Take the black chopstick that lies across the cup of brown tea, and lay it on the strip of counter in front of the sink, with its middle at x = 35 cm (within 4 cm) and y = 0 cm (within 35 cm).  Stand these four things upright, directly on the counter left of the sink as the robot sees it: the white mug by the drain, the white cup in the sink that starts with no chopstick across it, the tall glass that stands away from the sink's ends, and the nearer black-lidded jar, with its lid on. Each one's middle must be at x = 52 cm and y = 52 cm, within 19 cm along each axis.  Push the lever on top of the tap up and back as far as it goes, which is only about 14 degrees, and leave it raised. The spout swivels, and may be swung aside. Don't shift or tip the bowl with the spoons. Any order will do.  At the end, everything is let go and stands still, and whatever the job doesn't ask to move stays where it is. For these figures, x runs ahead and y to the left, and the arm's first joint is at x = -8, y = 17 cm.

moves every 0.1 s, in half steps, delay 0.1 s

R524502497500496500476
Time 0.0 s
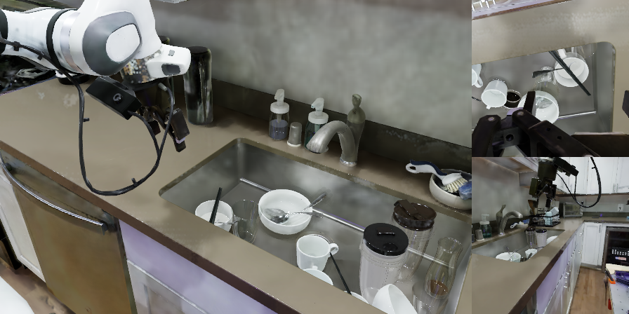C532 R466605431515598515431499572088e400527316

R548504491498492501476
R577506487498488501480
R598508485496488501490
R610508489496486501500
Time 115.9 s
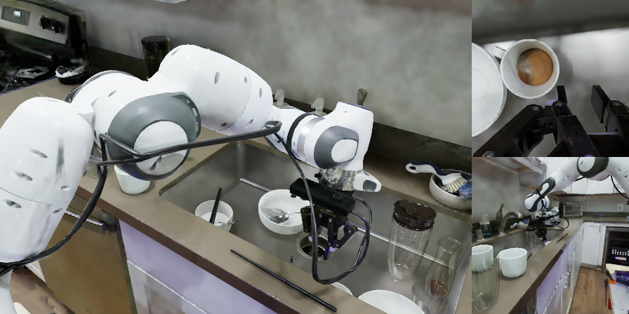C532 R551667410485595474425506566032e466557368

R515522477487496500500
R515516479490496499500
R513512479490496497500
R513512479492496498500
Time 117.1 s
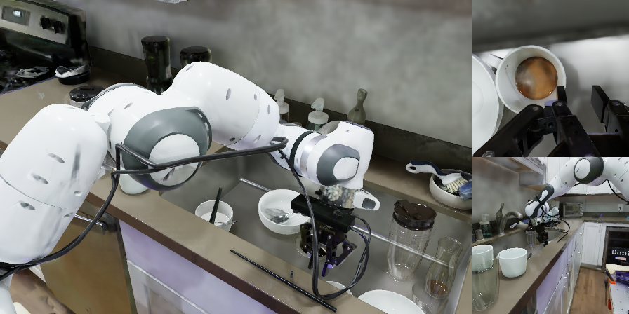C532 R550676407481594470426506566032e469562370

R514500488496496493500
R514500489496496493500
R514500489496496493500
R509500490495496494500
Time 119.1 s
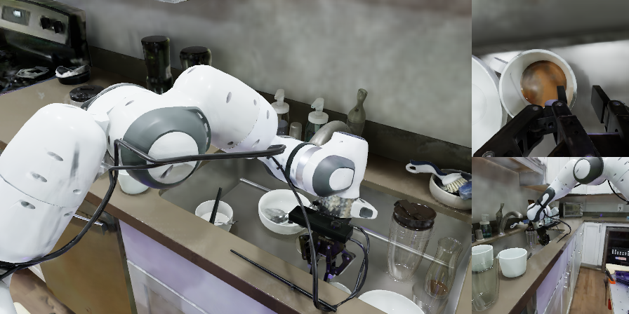C532 R550682403485593468424510564032e469562370

R502546488
R503538490
R506530495
R505524497
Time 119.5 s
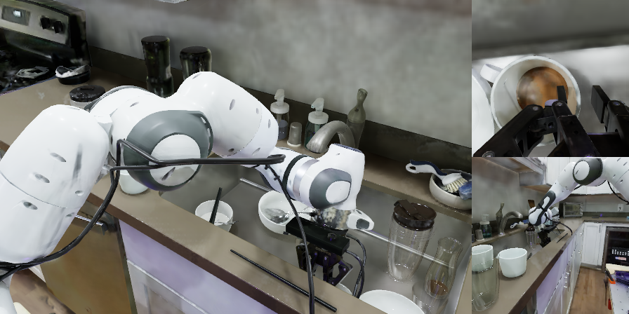C532 R549687401485593468424510564032e470563370

R507520498
R507520498
R508516500500502500468
R508516500500502500468
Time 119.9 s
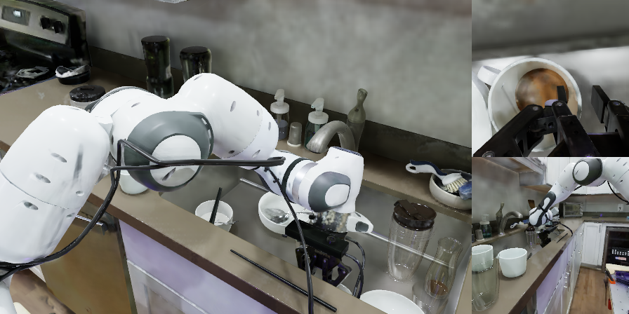C532 R549689400485593468424510564030e470564370

R508514500500502500472
R508514500500502500482
R506512502500502500491
R506512502500502500492
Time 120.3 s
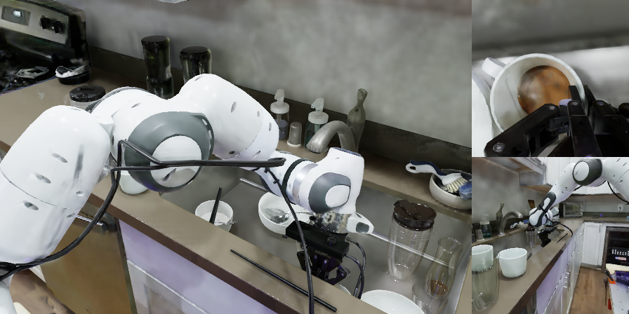C532 R549689400485594468424510564008e470564370

R506512502500502500493
R504512501499502502493
R501512502
R499512502
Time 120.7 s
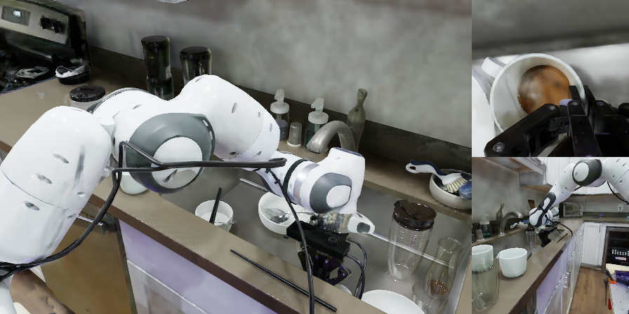C532 R550689400486594468425511565008e470564370

R496512501
R496510501
R497506497
R498504491
R500502485499498502493
R503502482499494502493
R505502476499492502493
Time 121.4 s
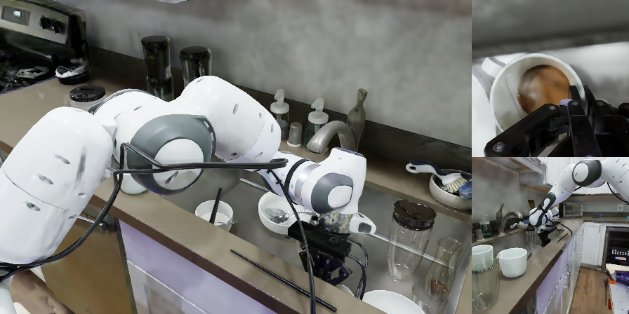C532 R551689400486594468425511565008e471565370

R506502473499488502493
R507502471499486502493
R507502471501486502493
R501502477501488502493
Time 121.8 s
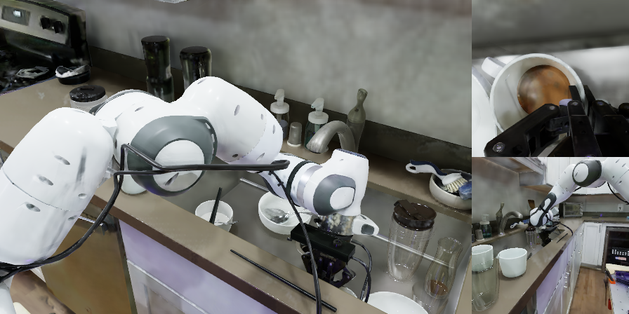C532 R552689398486593467423511563008e471565370

R500500500500500500493
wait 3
R497502497
R496502493
R495504490
R493506488
R493508488
R493510488
R493510488
R493510488
R493510488
R493510488
R493510488
R493510488
R493510488
R493510488
R493510488
R493510488
R493510488
R493510488
R493510488
R493510488500500500525
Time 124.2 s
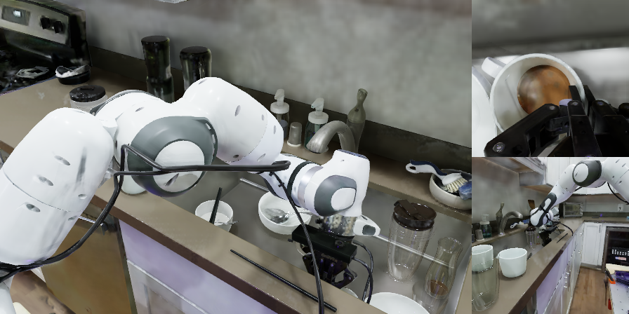C532 R553689397487593467423511563008e471565369

R493510488500500500525
R493508488500500500523
R495498494500500500513
R497484503
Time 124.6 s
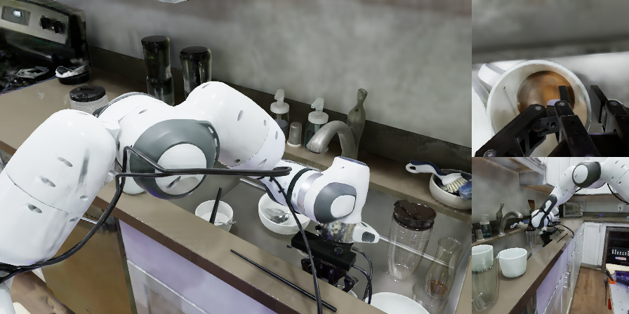C532 R552693395486593467423511563030e472566369

R498480506
R498480506
R496484505
R495490503
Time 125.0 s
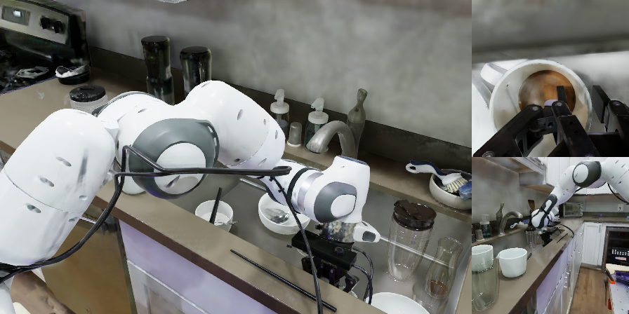C532 R553691396487594467423511563033e472565369

R492496500
R493500496
R495500494
R499480502
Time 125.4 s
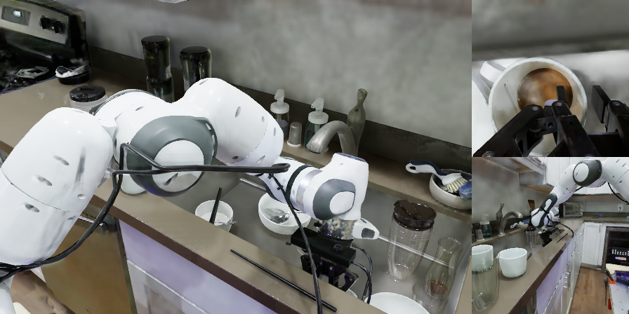C532 R552690396487594468423511563033e471564369

R503460509
R508440517
R510428524
R511424526
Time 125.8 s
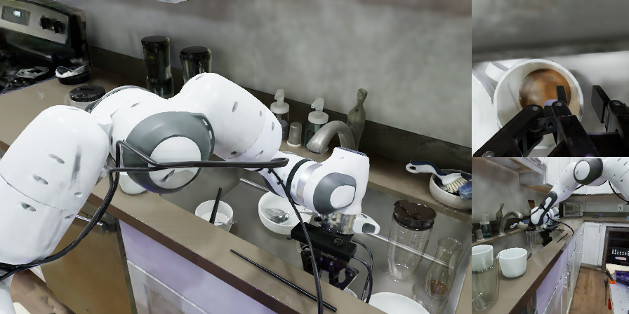C532 R552686397487594467423511563033e470562369

R509426526
R501424523500500500540
R496420520499500502540
R485400521499500502540
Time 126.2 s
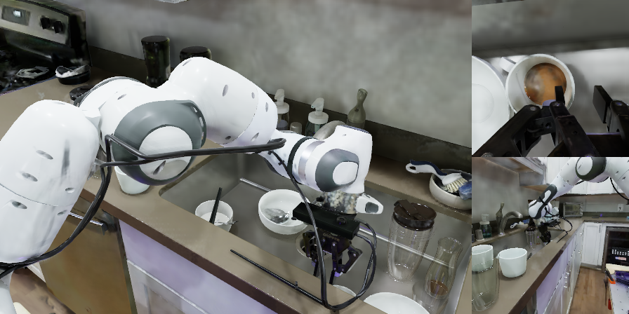C532 R552674400487594467423511563041e467558368

R479380521499500502540
R473364521500500500533
R470356522500500500524
R472368519500500500515
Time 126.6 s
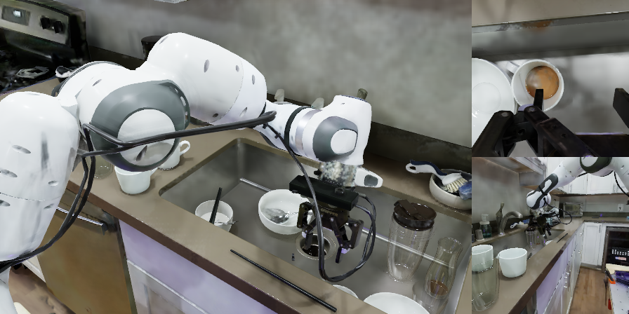C532 R549657403487593467423511562078e462552366

R474386517500500500505
R481414513
R488436513
R493456510
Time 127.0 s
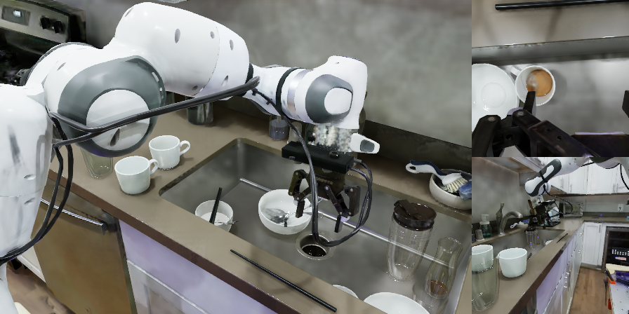C532 R545639405488594467422511562088e456545363

R497466512
R501478511
R503486509
R505494510
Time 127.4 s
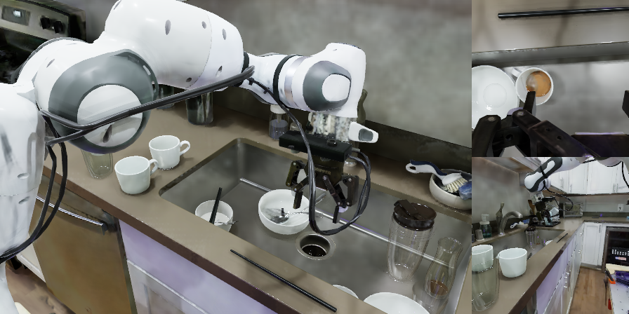C532 R543634405487594467422511562088e455544362

R506496508
R506496508
R505496510
R506498508
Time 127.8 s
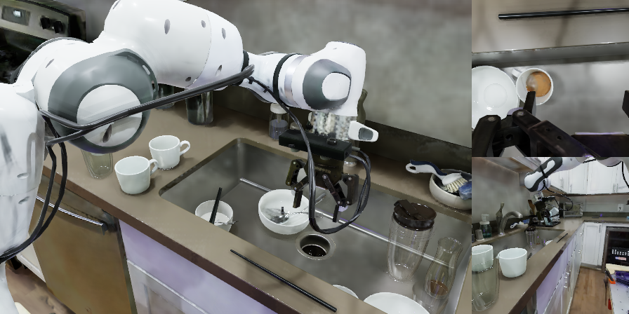C532 R543634405487594467422511562088e455544362

R506502508
R507504504
R508506502
R506506502
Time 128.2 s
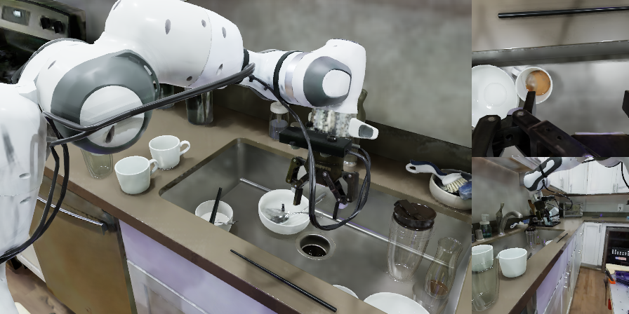C532 R544633406487594467423511562088e455544363

R502502499
R501500498
hold
hold
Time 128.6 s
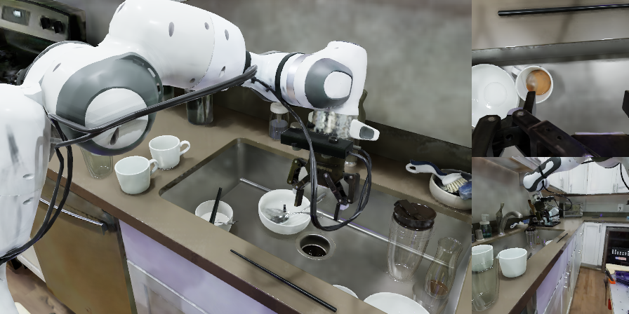C532 R544634406487593467423512562088e456545363

hold
hold
hold
hold
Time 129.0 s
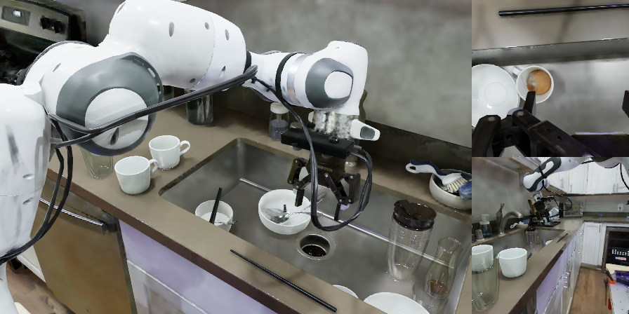C532 R544634406487593467423512562088e456545363

hold
hold
hold
hold
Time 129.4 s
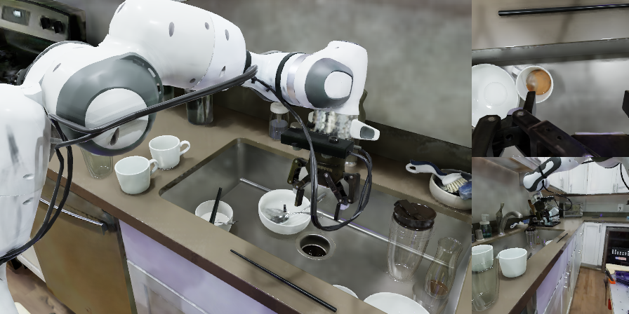C532 R544634406487593467423511562088e456545363

hold
hold
hold
hold
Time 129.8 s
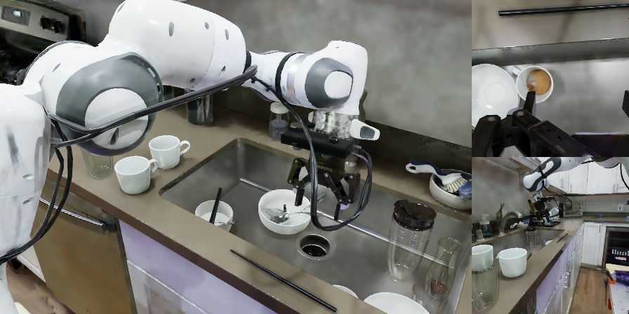C532 R544634406487593467423511562088e456545363

done
